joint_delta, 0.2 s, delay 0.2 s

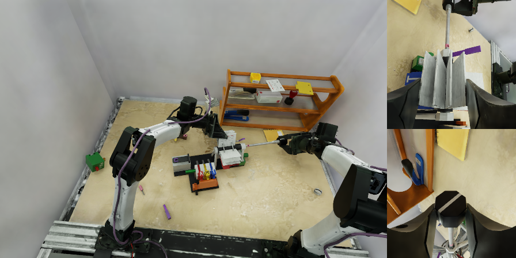R joints -12 100 63 -12 -20 68, 441 -331 110, 69 17 -71, -68 -18 -71, 38. L joints -25 122 88 12 59 -20, 417 -45 167, 9 -97 -21, -76 -20 62, 59. Camera -83 53 819, 62 4 -79, 8 -100 2

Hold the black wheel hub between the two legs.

R535476469518523535485 L500500500500500500486
